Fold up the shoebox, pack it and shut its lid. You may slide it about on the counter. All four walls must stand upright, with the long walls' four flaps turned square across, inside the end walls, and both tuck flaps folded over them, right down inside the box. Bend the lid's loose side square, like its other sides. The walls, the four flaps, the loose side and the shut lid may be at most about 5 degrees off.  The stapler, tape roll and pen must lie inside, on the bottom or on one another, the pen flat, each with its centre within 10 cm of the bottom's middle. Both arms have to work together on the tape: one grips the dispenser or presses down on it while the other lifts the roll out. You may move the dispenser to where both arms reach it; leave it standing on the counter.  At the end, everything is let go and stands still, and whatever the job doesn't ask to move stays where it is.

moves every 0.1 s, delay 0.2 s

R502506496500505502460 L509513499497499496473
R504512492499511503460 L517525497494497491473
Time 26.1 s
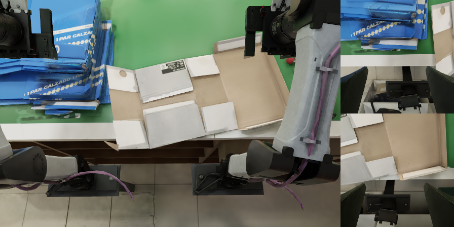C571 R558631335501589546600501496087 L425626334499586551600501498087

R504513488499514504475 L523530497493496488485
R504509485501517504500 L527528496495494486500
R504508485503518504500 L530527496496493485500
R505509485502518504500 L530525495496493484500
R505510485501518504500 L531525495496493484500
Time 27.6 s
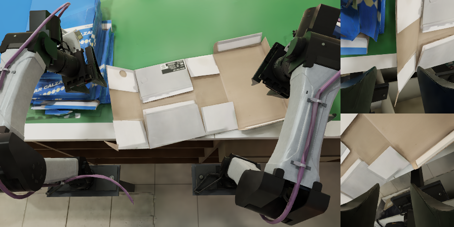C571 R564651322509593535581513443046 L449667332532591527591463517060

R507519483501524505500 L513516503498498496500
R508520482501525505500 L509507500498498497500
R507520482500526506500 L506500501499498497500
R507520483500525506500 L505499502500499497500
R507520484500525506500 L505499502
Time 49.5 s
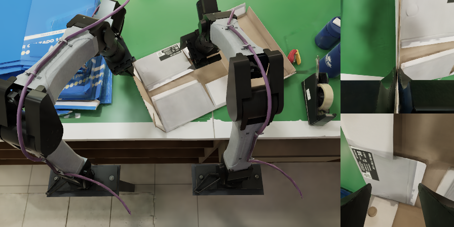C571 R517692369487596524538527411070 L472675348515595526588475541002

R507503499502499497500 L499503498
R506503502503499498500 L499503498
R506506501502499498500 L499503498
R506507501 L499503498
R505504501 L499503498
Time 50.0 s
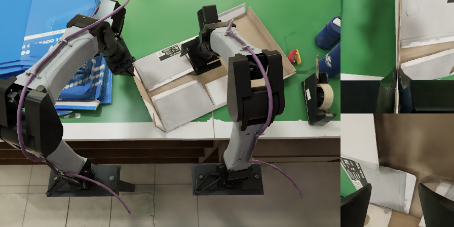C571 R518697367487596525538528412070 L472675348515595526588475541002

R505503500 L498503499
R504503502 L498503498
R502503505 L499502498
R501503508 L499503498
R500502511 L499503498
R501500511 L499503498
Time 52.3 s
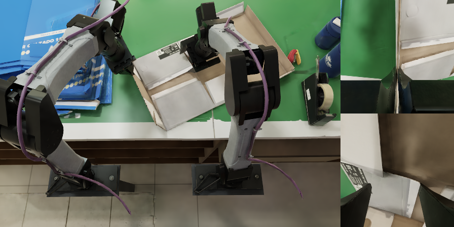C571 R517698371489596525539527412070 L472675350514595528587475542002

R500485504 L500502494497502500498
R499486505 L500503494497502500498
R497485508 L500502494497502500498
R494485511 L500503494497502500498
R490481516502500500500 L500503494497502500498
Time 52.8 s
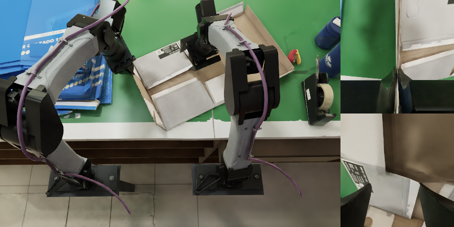C571 R517696371490597524539526412070 L472675350514595528587475542002

R486477519501499501500 L501502493497502500498
R484469523505500503500 L501503493497503499498
R483465525509500505500 L502503492497504499498
R483463526511501506500 L504503490497505499498
R483463526511501507500 L505503489496506498498
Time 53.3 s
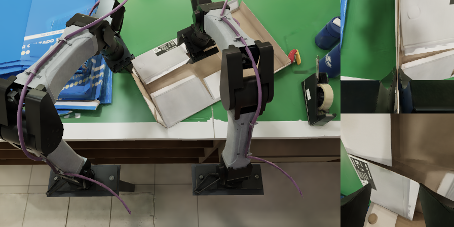C571 R515691376492597523542524412070 L471675351511595529586476545002

R482467524509501507500 L506503489496506498498
R483474519505500507500 L506503489496506498498
R482480518503499506500 L506502490497506498498
R482482518503499506500 L505502491497506498498
R481484520503499506500 L505502491497506498498
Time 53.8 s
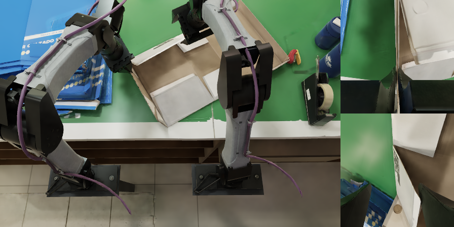C571 R509677390488591539539540417070 L470675351511595530586476546002

R481485520503499506500 L505502491497506498498
R481490520502499506500 L505503491497506498498
R483494516501499506500 L505502491497505498498
R484496512500499505500 L505502491497505498498
R489498504499498504500 L505502491497504498498
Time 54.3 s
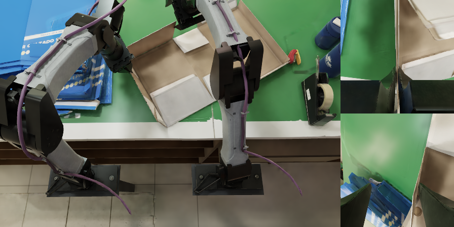C571 R504671401484587546537549421070 L470675351511595529586476545002

R489498502500498504500 L505502492497504498498
R490498502500498504500 L505502492497504498498
R489498504500498504500 L505503492497503498498
R489498504500498504500 L505503492497503498498
R490498502500498504500 L505503492497503498498
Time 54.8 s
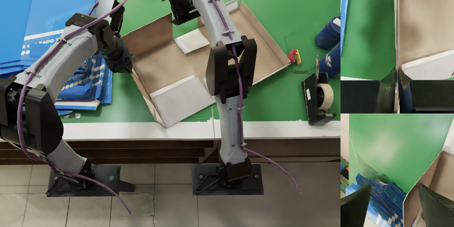C571 R501671406483586549536552422070 L470675351512595529587476544002

R491498501500498504500 L505502492497503498498
R491498502500498504500 L505502492497503498498
R491498501500498504500 L505502492497503498498
R492499498499498504500 L505503492497503498498
R493499496498498504500 L505503492497503498498
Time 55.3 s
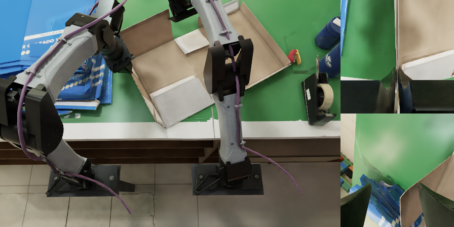C571 R499671410482584551536554424070 L471675351512595529587476543002

R493498495498498503500 L505502492497503498498
R494498495498498503500 L505503492497503499498
R494499494498498503500 L505502492497502499498
R495499494498498503500 L505502492497502498498
R497500495 L504502493497502498498
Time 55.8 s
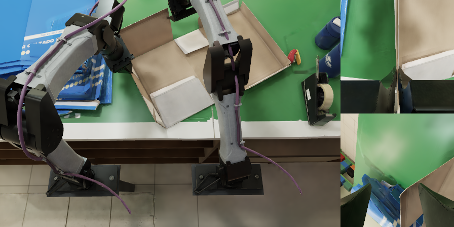C571 R498671410480583551535555424070 L471675351512595529587476543002

R498500496 L504502493497502499498
R500501497 L504502493497502499498
R501500498 L504502493497502498498
L504502493497502498498
L504502493497502499498
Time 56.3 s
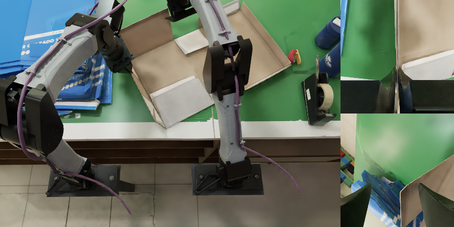C571 R497670409477584550535555424070 L471675351512595529587476543002

L504502493497502499498
L504502493497502498498
R503503496500501499460 L504502493497502498498
R504505493500501499460 L504502493497502499498
R503498494501501500464 L504502493497502499498
R503487495503500500485 L504502493498502498498
R504490494503500500490 L505502493498501498498
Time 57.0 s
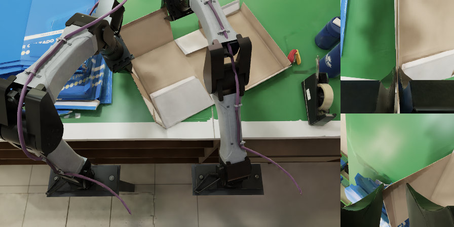C571 R497676408478585547535552422029 L471675351512595529587476542002

R504493495503500500500 L505502493498501498498
R505494493 L504503493498501498498
R506496493 L504502493498501498498
R507498492 L504503493497501498498
R506499494 L504503493498501498498
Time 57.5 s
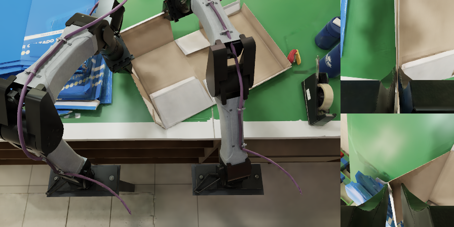C571 R498675406477584549534554423018 L471675351512595529588476542002

R506499496 L504502493498501498498
R505499498 L504503493497501498498
R505500498 L504502493498501498498
R505500498 L504502493498501498498
R505500498 L504502494498501498498
R504500498 L504503493498501498498
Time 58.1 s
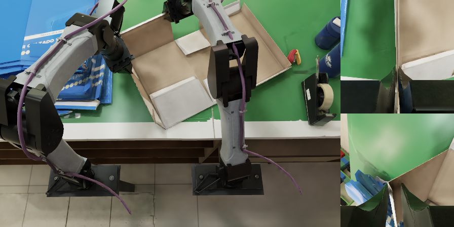C571 R498674404477584550534555424018 L471675351512595529588476542002

R503500499 L504502493498501498498
L504503493498501498498
L504502493498501498498
L504502493498501498498
R501492499 L504502494
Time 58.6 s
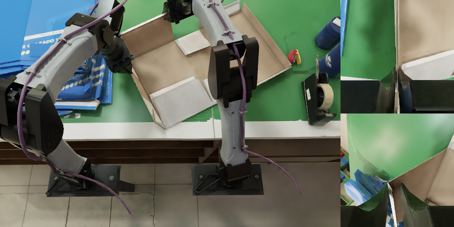C571 R498674404477584550535555424018 L471675351512595529588476542002

R501483499 L504502493498501498498
R501475501 L504502494498501498498
R499468506503500501500 L504502494498501498498
R498470512506500502500 L504502494498501498498
R497478514507501502500 L504503494498501499498
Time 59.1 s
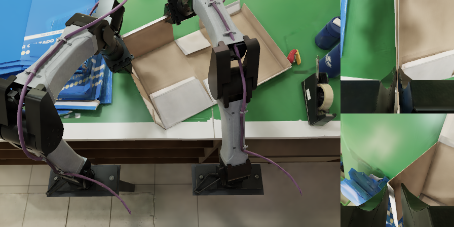C571 R499673400479587545536549421017 L471675351512595529588476542002

R498490512504501501500 L504502494
R498491511504501501500 L504502494
R499491508504501502500 L504502494
R500494505504501502500 L504502494
R502495501503501501500 L504502494498501498498
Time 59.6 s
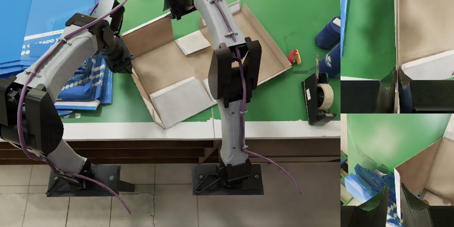C571 R499668401478586547536552422017 L471675351512595529588476542002

R504496495 L504502494
R504489494 L504502494
R504482495504501502500 L504502494498501498498
R503481497505501502500 L504502494
R502483500504501502500 L504502494498501499498
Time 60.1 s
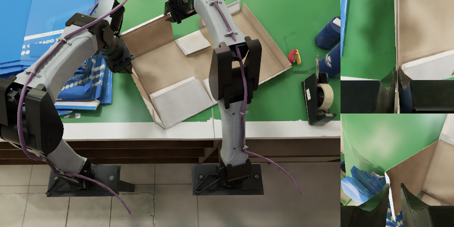C571 R500671400478586546536551422017 L471675351512595529588476542002

R501486501503501501500 L504502494
R500488501503500501500 L504502494498501498498
R500487502503500501500 L504502494
R500487502503500501500 L504502494
R500488502503501501500 L504502494
R501488502503501501500 L504502494
R500490502 L504502494
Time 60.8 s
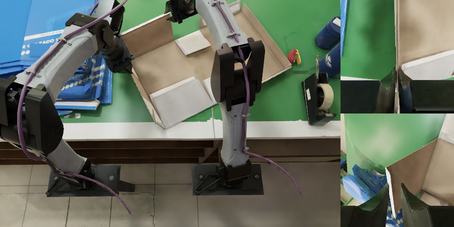C571 R500669399478585547536552423017 L471675351512595529588476542002

R500495502 L504502494
L504502494
L504502494
L504502494
L504503494498501498498
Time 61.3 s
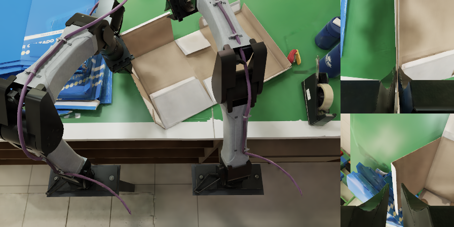C571 R501666399478584549536554424017 L471675351512595529588476542002

R500504500 L504502494
R500508499 L504502493498501499498
R500512497 L504502494
R500517494 L504503494
R500513494 L504503494
R500508494 L504502494
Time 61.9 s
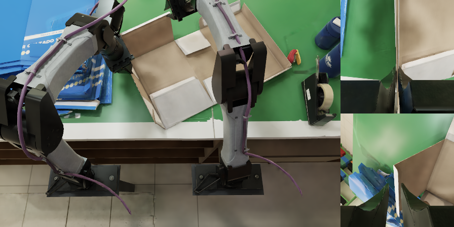C571 R500667400477583551535556425017 L471675351512595529588476542002

R500508495 L504502494
R500511495 L504502494
R500512494 L504502494
R500513494 L504502494
R500513495 L504502494
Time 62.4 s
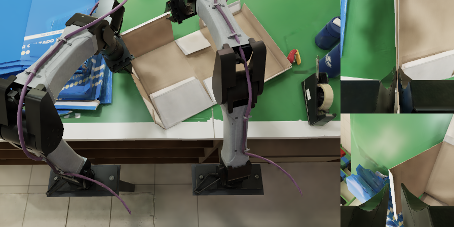C571 R500670400477583551535556425017 L471675351512595529588476542002

R499512495 L504502494
R499514495 L504502494
R500516495497499499500 L504502494
R500517495497499499500 L504502494
R500516494496499499500 L504502494
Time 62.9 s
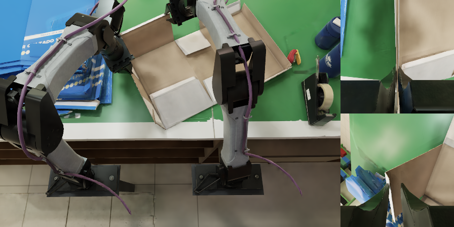C571 R500671401477582552534557425017 L471675350512595529588476542002

R500516493496499499500 L504502494
R501515493496499498500 L504502494
R501516493496500498500 L504502494
R501515493496500498500 L504502494
R501515493496499498500 L504502494
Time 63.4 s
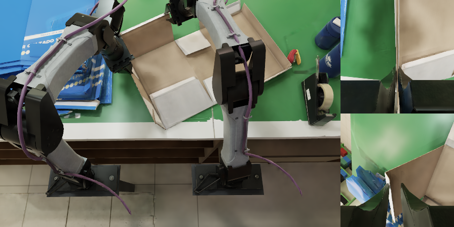C571 R500672401476582553534558426017 L471675350512595529588476542002

R501514493496499498500 L504502494
R500512494496499498500 L504502494
R500509496 L504502494
R500503502 L504502494
R500502503 L504502494
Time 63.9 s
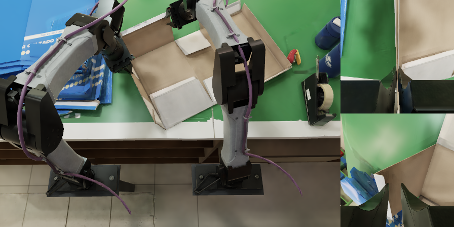C571 R500675399477584549534554423017 L471675350512595529588476542002

R500502503 L504502494
R500502503 L504502494
R500502503 L504502494
R499502502 L504502494
R499501502 L504502494
R500500502 L504502494
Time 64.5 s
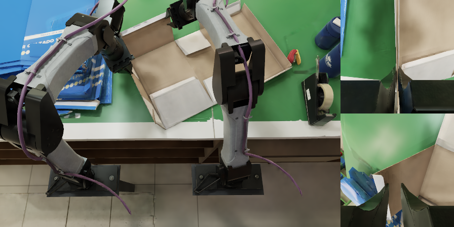C571 R501675399478584549535554424017 L471675350512595529588476542002

R500498502 L504502494
R500497502 L504502494
R499497502 L504502494
L504502494
L504502494
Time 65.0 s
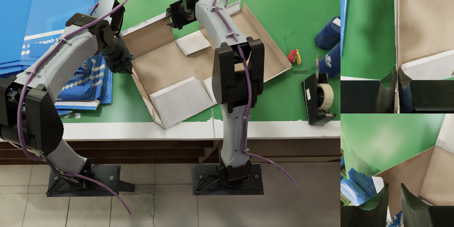C571 R501675399478584549535554424017 L471675350512595529588476542002

L504502494
L504502494
L504502494
L504502494
L504502494
L504502494
R505487490 L504502494
R510475479 L504502494
R512465468 L504502494
R515455459504500501500 L504502494
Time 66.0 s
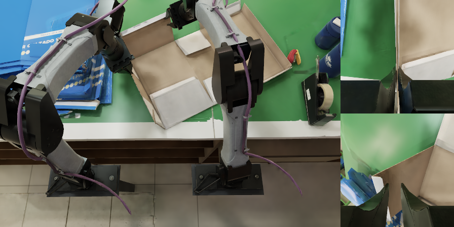C571 R501676398478585547536552423017 L471675350512595529588476542002

R514459455505500502540 L504502494
R512471452504500501540 L504502494
R509485454502499501540 L504502494
R507494454499499500522 L504502494
R505497453498499500514 L504502494
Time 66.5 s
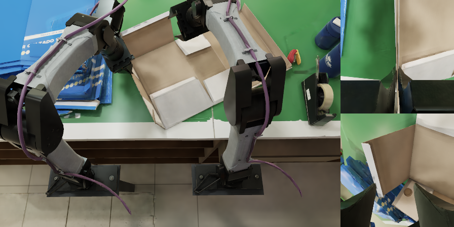C571 R506665383478585549535553423060 L471675350512595529588476542002

R503496461 L503502494
R500500465494500497500 L504502494
R496505465487500493500 L504502494
R492510467483500491500 L504502494
R490507478485500491500 L504502494
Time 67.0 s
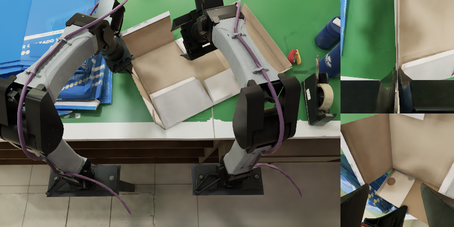C571 R509667368481589541537545419077 L471675350512595529588476542002

R490511483484501491500 L503502494
R491515482482502490500 L503502494
R490515482483502490500 L504502494
R490514482484502490500 L504502494
R490514482483502490500 L504502494
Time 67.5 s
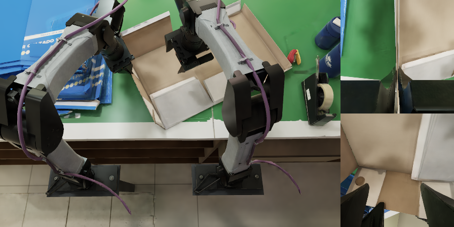C571 R506673355494599512544513411077 L471675350512595529588476542002

R490515481483502490500 L503502494
R490519482484502491500 L504502494
R490521481485502492500 L504502494
R492526483490502494500 L504502494
R494527485495502496500 L503502494
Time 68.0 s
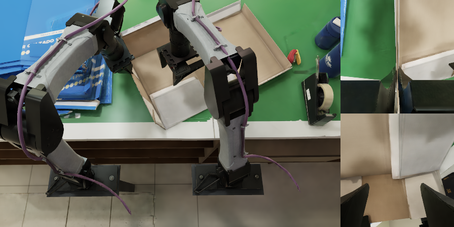C571 R503681345509598485544482412077 L471675350512595529588476542002

R497525485497502497500 L503502494
R500524484497502497500 L504502494
R501521486498502498500 L504502494
R501518487 L503502494
R501514487 L503502494
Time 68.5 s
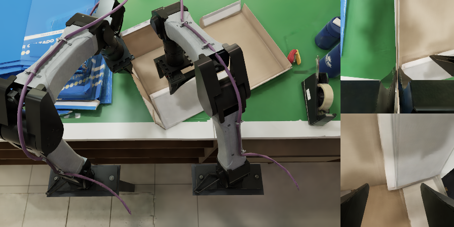C571 R500691342512597479542476413077 L471675350512595529588476542002

R501511488 L503502494
R501508489 L503502494
R501508490 L503502494
R501508490 L503502494
R501509490 L503502494
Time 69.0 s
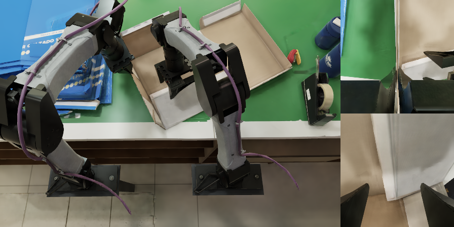C571 R501696340513597478542475413077 L471675350512595529588476542002

R501506490 L503502494
R501503490 L503502494
R501502491 L503502494
R501502491 L503502494
R501501492 L503502494
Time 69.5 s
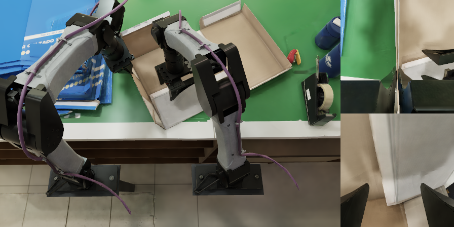C571 R501698339513597478542475413077 L471675350512595529588476542002

R501501492 L503502494
R500499494 L503502494
R500497497 L503502494
R500496499 L504502494
R500496500 L503502494
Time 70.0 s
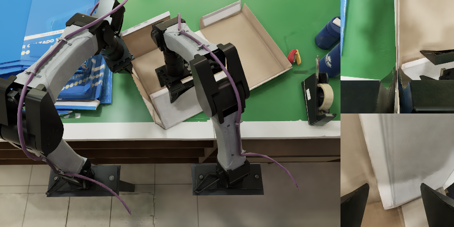C571 R501699338514596477541473413077 L471675350512595529588476542002

R499496501 L503502494
R499497501 L503502494
L503502494
L503502494
L503502494
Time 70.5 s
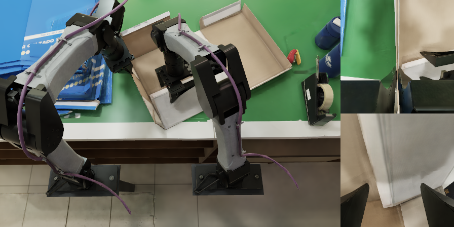C571 R501699337513596477541474413077 L471675350512595529588476542002

L503502494
R503500495 L503502494
R505500490 L503502494
R507500487 L503502494
R506500487 L503502494
R506501488 L503502494
R506502488 L503502494
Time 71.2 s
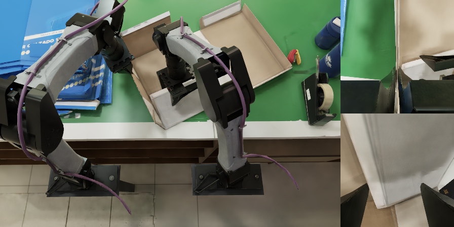C571 R503698334513597478541474412077 L471675350512595528588476542002

R507502486 L503502494
R507502487497499499500 L502502496
R506502489497499499500 L500502497
R505503489497499499500 L499502499
R505503490497499499500 L499502499
